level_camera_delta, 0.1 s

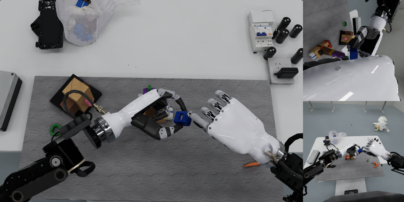R 85 608 198, -81 54 23, -51 -84 17, 23, tips -56 115 184, -63 164 203, -63 120 151, -83 124 141, -103 129 132. L 65 620 201, 96 -5 -28, 28 1 96, 27, tips 36 114 188, 39 178 198, 43 127 147, 64 131 139, 85 135 132. Camera 977, 0 93 36, 100 0 0

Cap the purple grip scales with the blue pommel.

R531488495498504498505t500500500i500499500m500500500 L500500500500500500473t500500500m500500500
